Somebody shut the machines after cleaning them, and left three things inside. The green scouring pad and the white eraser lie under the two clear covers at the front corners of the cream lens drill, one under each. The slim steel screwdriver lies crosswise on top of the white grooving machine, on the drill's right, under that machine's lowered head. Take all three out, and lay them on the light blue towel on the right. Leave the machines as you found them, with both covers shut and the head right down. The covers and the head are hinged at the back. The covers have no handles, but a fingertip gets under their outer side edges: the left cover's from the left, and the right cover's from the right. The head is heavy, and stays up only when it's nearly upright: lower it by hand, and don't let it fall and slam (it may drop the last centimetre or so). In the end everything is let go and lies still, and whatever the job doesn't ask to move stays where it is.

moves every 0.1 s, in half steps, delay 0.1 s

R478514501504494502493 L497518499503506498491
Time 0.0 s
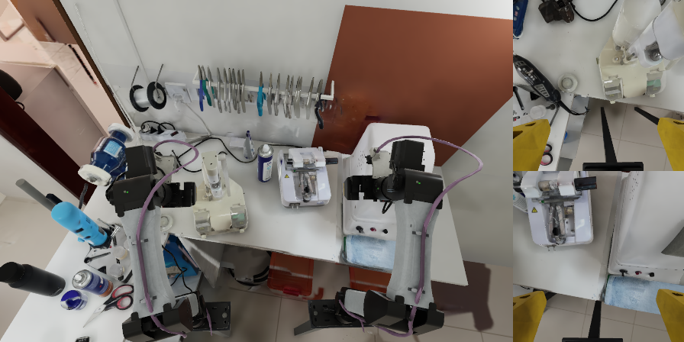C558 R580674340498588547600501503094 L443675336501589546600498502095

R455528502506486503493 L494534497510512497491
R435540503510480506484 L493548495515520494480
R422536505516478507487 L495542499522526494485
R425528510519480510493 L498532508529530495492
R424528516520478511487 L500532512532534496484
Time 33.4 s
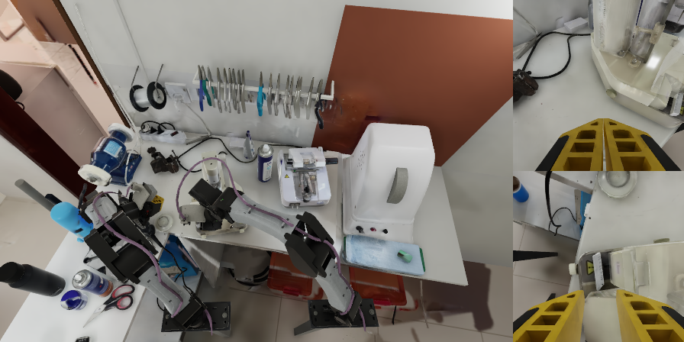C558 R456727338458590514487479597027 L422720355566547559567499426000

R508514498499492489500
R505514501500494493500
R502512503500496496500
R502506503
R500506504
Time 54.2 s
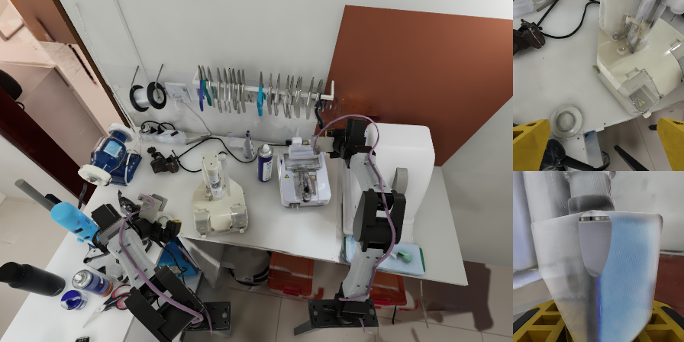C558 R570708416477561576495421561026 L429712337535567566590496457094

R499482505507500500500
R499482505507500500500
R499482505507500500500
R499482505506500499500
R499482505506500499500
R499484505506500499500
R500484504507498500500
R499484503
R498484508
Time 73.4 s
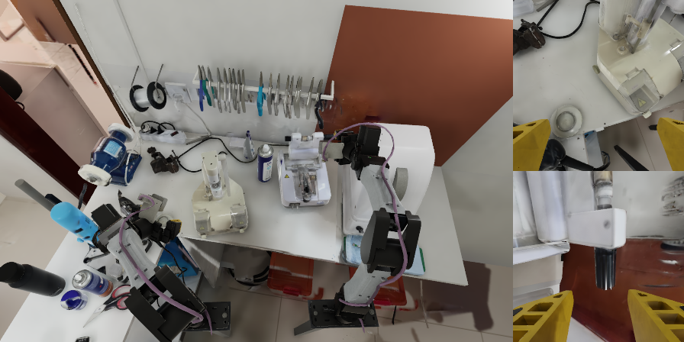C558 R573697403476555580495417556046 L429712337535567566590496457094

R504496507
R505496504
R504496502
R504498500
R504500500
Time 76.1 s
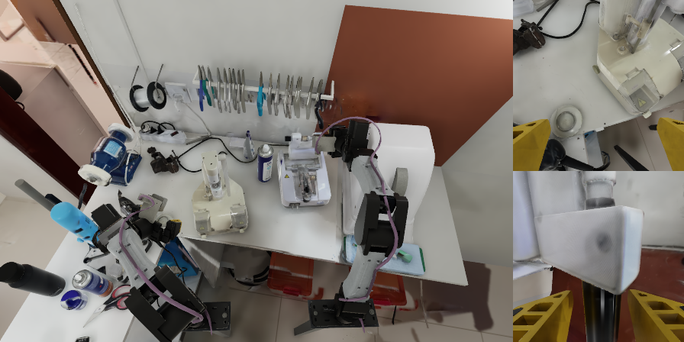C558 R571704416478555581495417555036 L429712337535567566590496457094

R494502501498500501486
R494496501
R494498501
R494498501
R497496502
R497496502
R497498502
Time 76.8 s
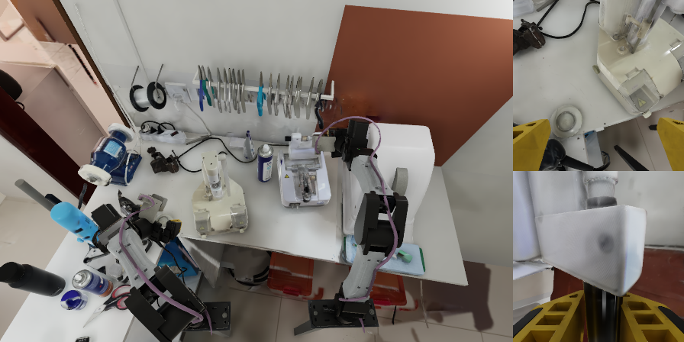C558 R571705415478556580495418556023 L429712337535567566590496457094

R497496502
R497496502
R497498502
R497498502
R497498502
R497496502
R497498502
R497498502
R497496502
R497498502
R497498502
R497498502
R498498492
R497500483503498501500
R498504469505498501500
R499508454505498501500
R500514440
R501522428498498501500
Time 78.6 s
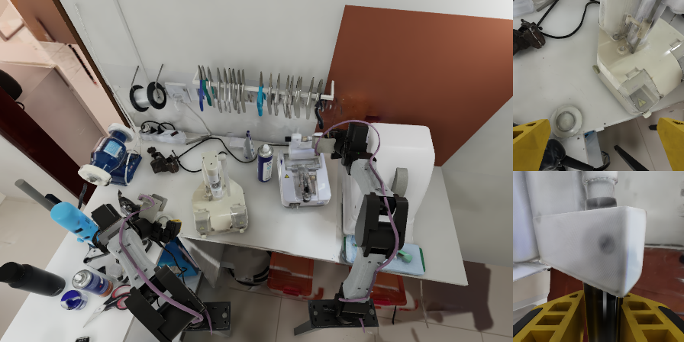C558 R571705414479550584496414551023 L429712337535567566590496457094

R500532424494498501505
R503540425494498501505
R505548433492498502500
R508550438491500500500
R511554443489500501500
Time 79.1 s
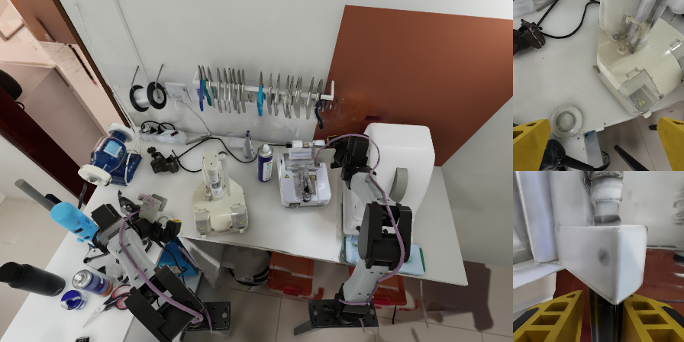C558 R569706406477545586495411545027 L429712337535567566590496457094

R514556448487502501500
R515558450484502500500
R519558452482504501500
R520556454484504500500
R521548456486504499500
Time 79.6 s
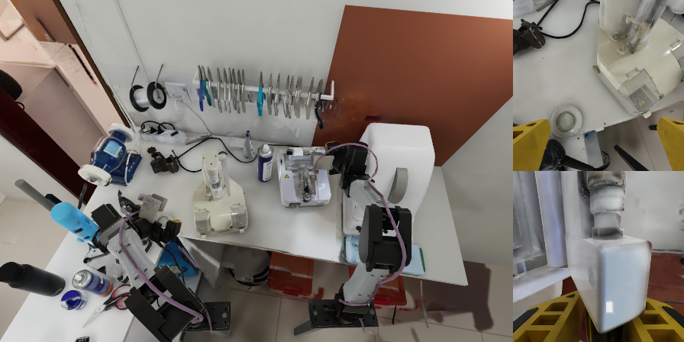C558 R568711402475545586496411545027 L429712337535567566590496457094

R522536462490506499500
R522526467492504498500
R520518470492504498500
R521512472492504498500
R522510474494504497500
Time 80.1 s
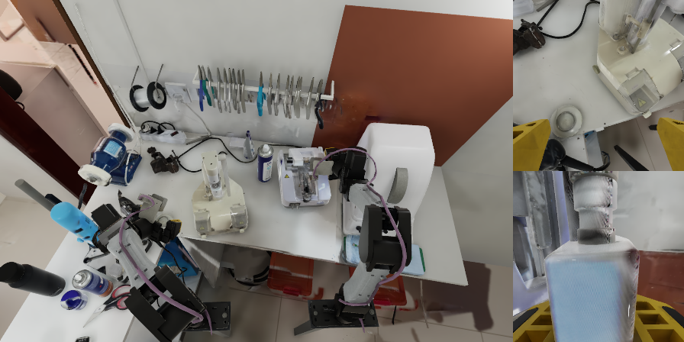C558 R568715400475547585496412547027 L429712337535567566590496457094

R522510474494504497500
R522510474494504497500
R515506478495504499500
R514502485
R511504491
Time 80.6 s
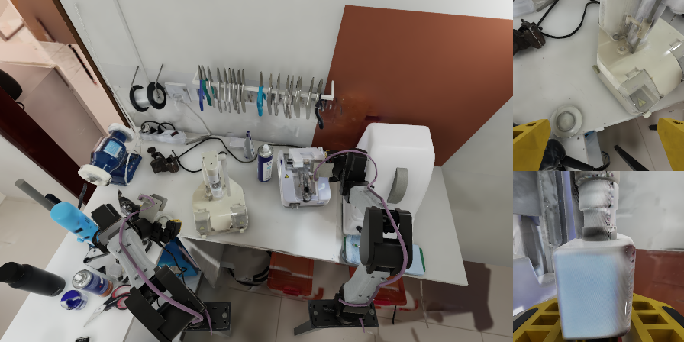C558 R569715398475548584496413549027 L429712337535567566590496457094

R509506495
R505506497
R502506499
R499506498
R500504500
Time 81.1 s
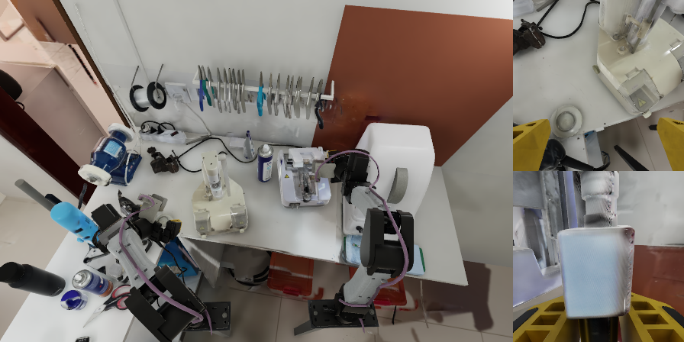C558 R570715397476549584496413549027 L429712337535567566590496457094

R500504500
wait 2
R500502500499500498538
R500504500499500498538
R500502500500500500520
hold
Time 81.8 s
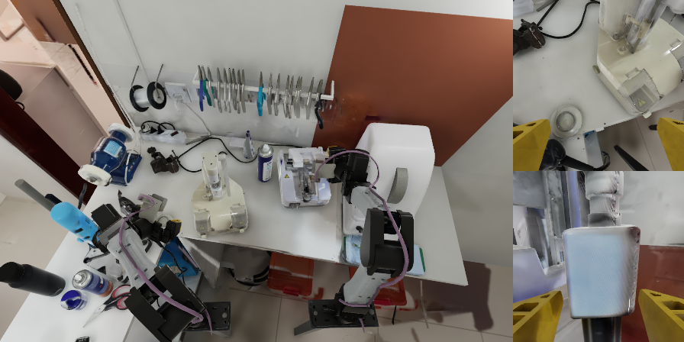C558 R570716397476549584496413550065 L429712337535567566590496457094

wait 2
R501498495
R503496489
R506490478
R508478470
R514468460
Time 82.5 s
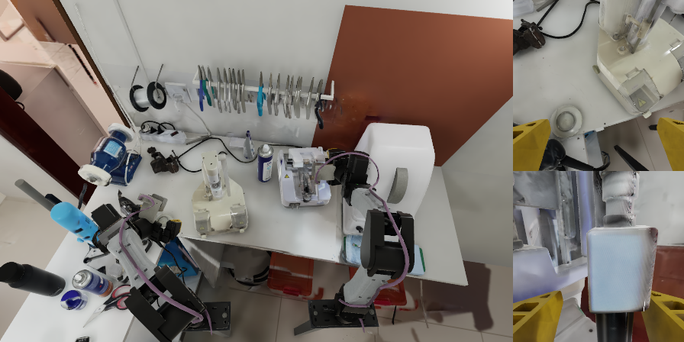C558 R571716394477550583496414551065 L429712337535567566590496457094

R514462453
R513464446
R510468446
R501466442490496503507
R492462442482498505507
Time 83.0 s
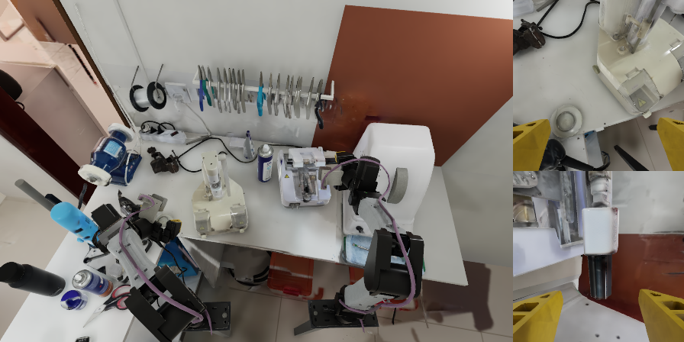C558 R575708385479548585496413549068 L429712337535567566590496457094

R480450440470502508515
R473438444462504510512
R474436450462508510514
R473452449460508511508
R478482450460508511508
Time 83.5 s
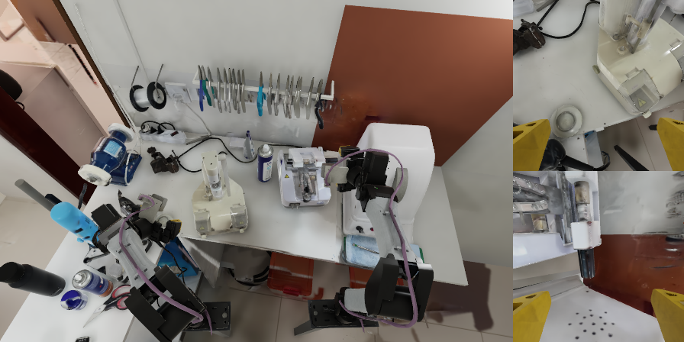C558 R571693376479559578499420560089 L429712337535567566590496457094

R485496458465508511505
R489504469474506508500
R492504482484504504500
R492500491491504505500
R495494499496502505500
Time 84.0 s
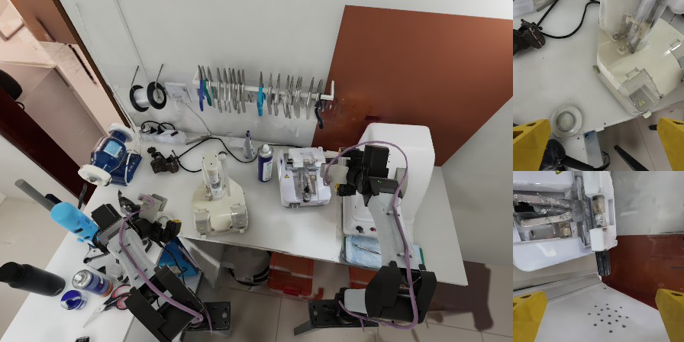C558 R570694371479569569503430571093 L429712337535567566590496457094

R494490501
R493488504
R493490504
R495494503
hold
